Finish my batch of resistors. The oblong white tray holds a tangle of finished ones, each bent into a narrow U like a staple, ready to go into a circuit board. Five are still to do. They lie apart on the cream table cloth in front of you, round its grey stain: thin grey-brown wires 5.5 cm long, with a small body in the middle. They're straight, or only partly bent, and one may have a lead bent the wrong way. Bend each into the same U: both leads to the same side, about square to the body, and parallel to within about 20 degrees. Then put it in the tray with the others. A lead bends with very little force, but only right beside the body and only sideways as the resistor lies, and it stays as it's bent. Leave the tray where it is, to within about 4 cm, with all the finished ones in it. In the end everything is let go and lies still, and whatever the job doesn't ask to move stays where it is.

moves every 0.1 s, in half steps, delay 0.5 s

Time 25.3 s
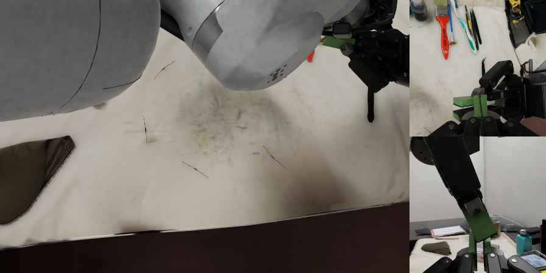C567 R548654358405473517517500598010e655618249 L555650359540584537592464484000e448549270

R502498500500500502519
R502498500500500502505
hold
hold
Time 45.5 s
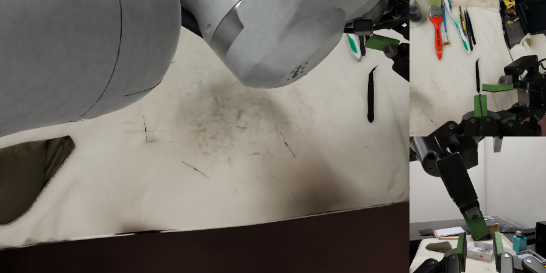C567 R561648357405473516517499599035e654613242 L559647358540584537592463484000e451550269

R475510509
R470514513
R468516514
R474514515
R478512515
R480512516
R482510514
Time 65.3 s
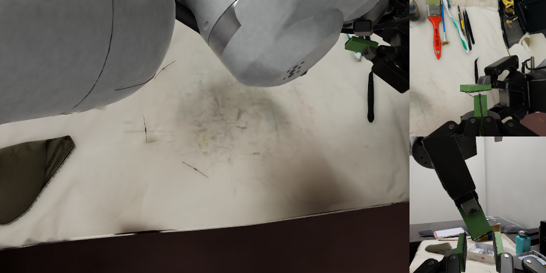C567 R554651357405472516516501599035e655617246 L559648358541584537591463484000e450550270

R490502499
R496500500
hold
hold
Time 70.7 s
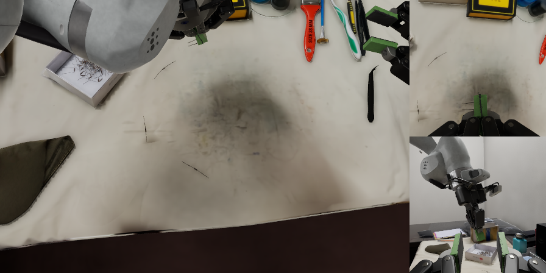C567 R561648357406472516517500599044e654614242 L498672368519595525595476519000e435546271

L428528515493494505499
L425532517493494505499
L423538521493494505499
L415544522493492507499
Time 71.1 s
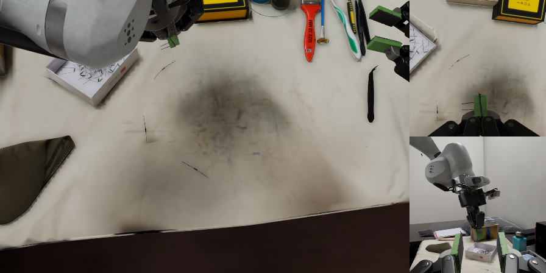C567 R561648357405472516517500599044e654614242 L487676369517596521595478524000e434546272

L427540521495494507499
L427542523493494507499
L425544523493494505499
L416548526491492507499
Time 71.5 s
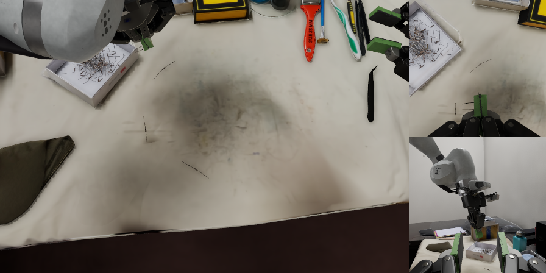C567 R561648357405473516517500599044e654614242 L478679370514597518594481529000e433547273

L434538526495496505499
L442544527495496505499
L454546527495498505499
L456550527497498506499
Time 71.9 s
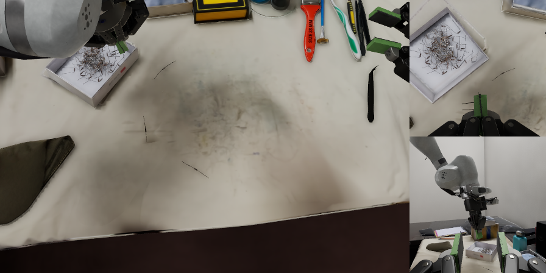C567 R561648357405473516517500599044e654614242 L467684371511598515593484535000e434548276

L464544528
L475544527
L485540526502502502499
L491538525
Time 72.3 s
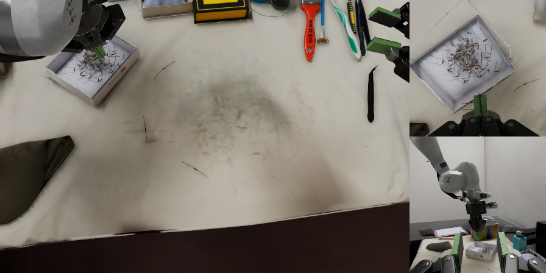C567 R561648357405473516517500599044e654614242 L458690372509599512591487539000e436549279

L491536523
L491532525
L493526523
L493524523
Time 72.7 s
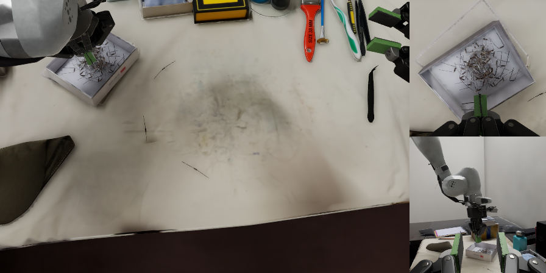C567 R561648357405473516517500599044e654614242 L454696372508599509591489540000e439551284

L495526524
L495526522
L493524521
L493518521
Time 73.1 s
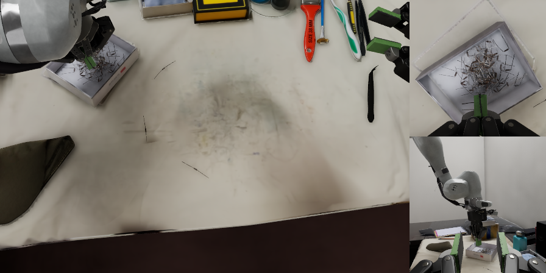C567 R561648357405473516517500599044e654614242 L453699372508599509591489541000e440552286

L493514521
L495512522
L496510520
L496510520
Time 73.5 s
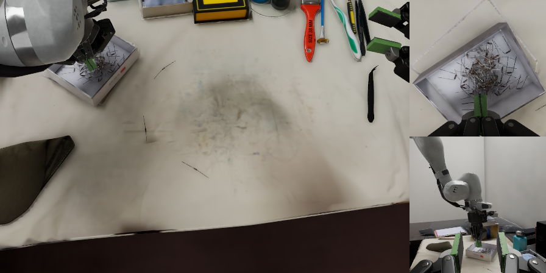C567 R561648357405473516517500599044e654614242 L453701372508599509591489540000e441553287

L496510518
L497510512
L499506508
hold
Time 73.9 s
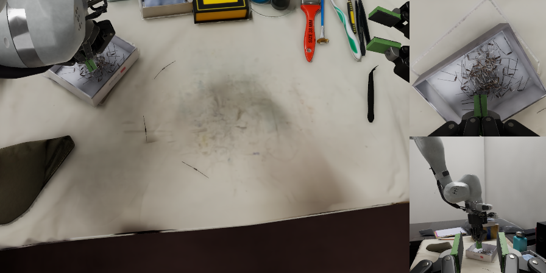C567 R561648357405472516517500599044e654614242 L453701373507599510591489540000e442554289

hold
L500496498
L500496496
L500496496
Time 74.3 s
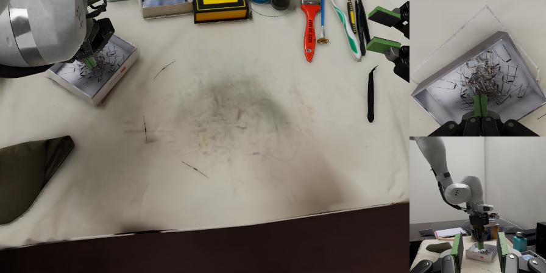C567 R561648357405472516516500599044e654614242 L452703375507599511591489539000e442555290

L500496496
L500496496
L500496496
L500496496
L500496496
L500496496
L500496496
L500496496
L500496496
L500496496
L500496496
L500498496
L498498496
L498500496
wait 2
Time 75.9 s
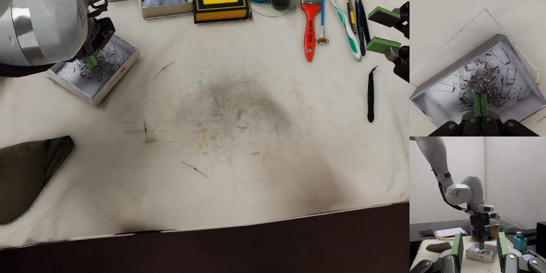C567 R561648357405472516516500599044e654614242 L453703376507599511591489539000e442555291

hold
hold
hold
R500500500500500500491 L500498502500498502517
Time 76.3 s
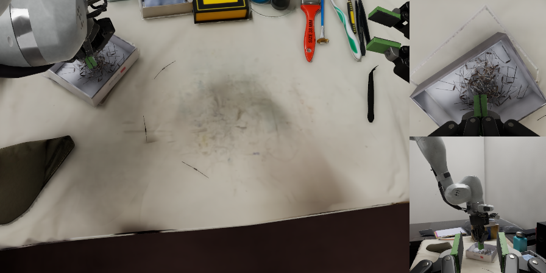C567 R561648357405472516517500599044e654614242 L453703375507599511591489539000e442555290

R500500500500500500491 L500498502500498502516
R500500500500500500491 L500498502500498502516
hold
L502486500
L502474500
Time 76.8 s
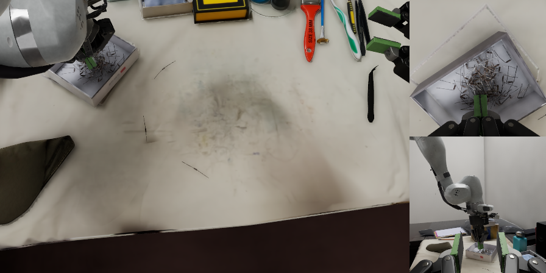C567 R561648357405472516517500599044e654614242 L452703375507599511591489539000e442555290

L511458489500496502527
L519448476500494504527
L538450452501488506527
L552458434505482511514
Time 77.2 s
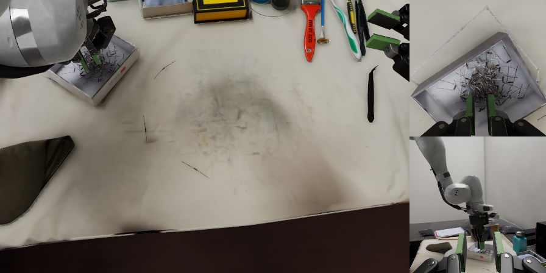C567 R561648357405472516517500599035e654614242 L452702375507599511591489540017e442554289

L548470435505484509500
L552486434507482509500
L552496438509480509500
L554504436509478511500
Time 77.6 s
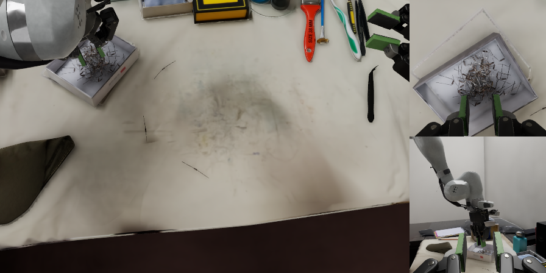C567 R561648357405472516517500599035e654614242 L455696374504599512590491543043e441552285

L544504455507484509500
L546504455507484509500
L546502455509482511500
L551502446510478513500
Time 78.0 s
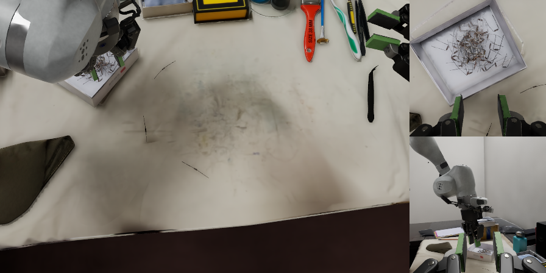C567 R561648357405472516517500599035e654614242 L464693364496599515586496551044e439549278

L539500456507482511500
L541498457507482511500
L542498455507480513500
L550500450510478515500
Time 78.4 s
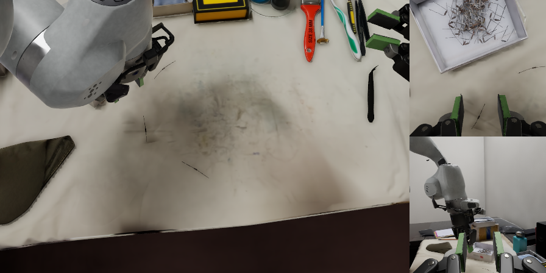C567 R561648357405472516517500599035e654614242 L472695355490598518580498559044e440548275

L545496463508484513500
L552498466510484515500
L554500466510482517500
L561504461512478520500
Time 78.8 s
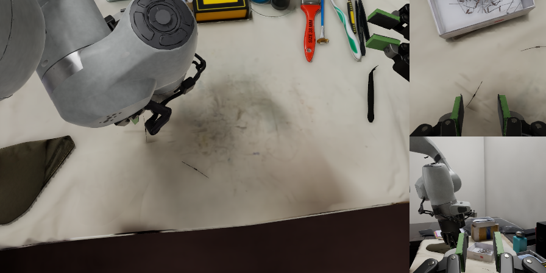C567 R561648357405472516517500599035e654614242 L479696346483597519574500568044e442548272

L549506476510484515500
L549520480508486515500
L542530485506486515500
L538536484506484515500
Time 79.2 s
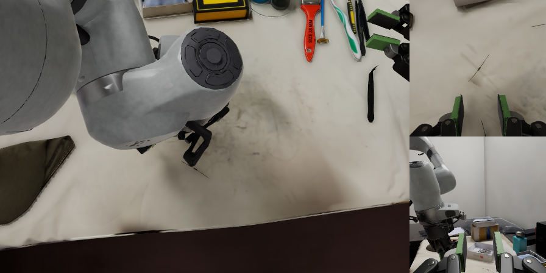C567 R561648357405472516517500599035e654614242 L487697336476595520566501575044e445548270

L535534490507486513500
L531536494505490511500
L526538499503492508500
L520536502503494508500
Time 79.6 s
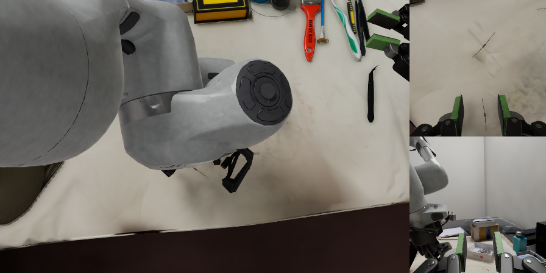C567 R561648357405472516517500599035e654614242 L493696330470593521561502580044e449549268

L518534504503494508500
L518532504501494506500
L518532504501496506500
L515534506
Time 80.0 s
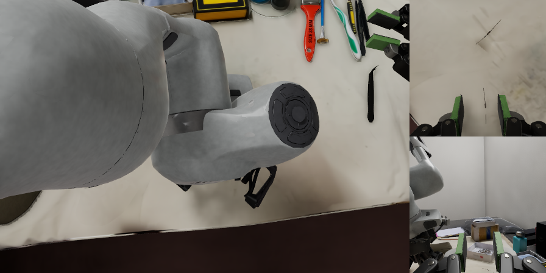C567 R561648357405472516517500599035e654614242 L497700327466591522557502582044e455551267

L515534506
L515530506
L515526506
L515522506
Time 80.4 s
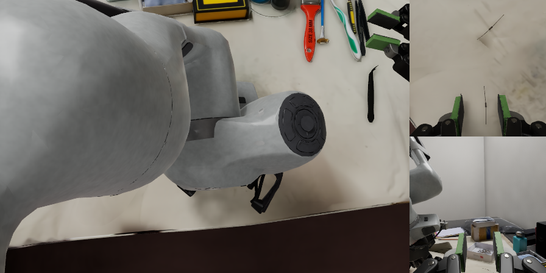C567 R561648357405472516517500599035e654614242 L497703326464591522555502583044e459553267

L515520506
L515518506
L515518506
L513518506
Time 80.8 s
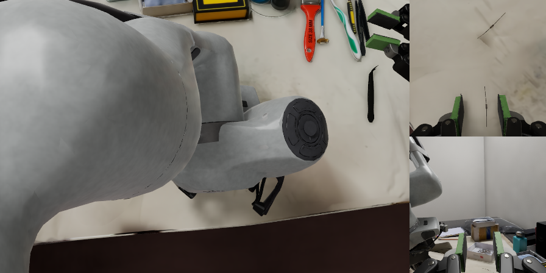C567 R561648357405472516517500599035e654614242 L497704326462590522555503583044e461554267

L509516507
L505510507
L500504504
L498498504
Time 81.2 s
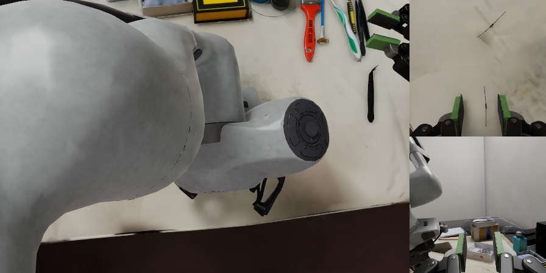C567 R561648357405472516517500599035e654614242 L498705326462590522555503584044e463555268

L496494500
L498492500
L498492498
L498492496
